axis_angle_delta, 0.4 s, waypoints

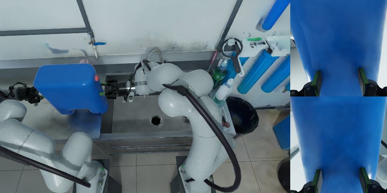R 448 243 237, 0 100 -4, -100 0 -1, 66. L 445 577 238, 2 -100 5, 100 2 5, 67. Camera -184 -32 1149, 53 0 -85, -3 -100 -2

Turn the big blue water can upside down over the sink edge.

right position: -0.3 -0.9 0.4; rotation: -0.74 -0.56 0.36 0.7; gripper: 6.6
left position: -0.1 0.5 -1.3; rotation: 0.04 0.89 -0.45 2.4; gripper: 6.6
